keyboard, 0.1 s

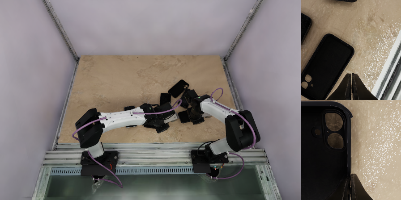R 271 935 388, 11 99 4, 26 1 -96, 1. L 79 863 329, 33 93 16, 41 1 -91, 0. Camera 970, 1 87 49, 100 -1 0

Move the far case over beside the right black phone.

R> f3 x1
